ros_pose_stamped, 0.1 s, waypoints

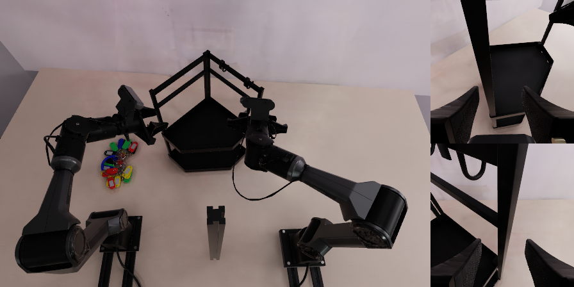R 312 -113 274, 85 -5 -53, -5 -100 1, 53. L 274 174 277, 56 -65 -52, -75 -66 1, 53. Camera -162 -24 911, 50 3 -87, 8 -100 1
right_pose: {position: {x: 0.3123, y: -0.1128, z: 0.2744}, orientation: {x: 0.873, y: -0.021, z: 0.487, w: 0.016}}
right_gripper: {position: 0.0532}
left_pose: {position: {x: 0.2744, y: 0.1738, z: 0.2765}, orientation: {x: 0.795, y: -0.357, z: 0.443, w: 0.208}}
left_gripper: {position: 0.0529}

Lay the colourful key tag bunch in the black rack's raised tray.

right_pose: {position: {x: 0.2914, y: -0.1150, z: 0.2756}, orientation: {x: 0.885, y: 0.000, z: 0.466, w: 0.003}}
right_gripper: {position: 0.0543}
left_pose: {position: {x: 0.2594, y: 0.1955, z: 0.2689}, orientation: {x: 0.827, y: -0.320, z: 0.434, w: 0.156}}
left_gripper: {position: 0.0540}
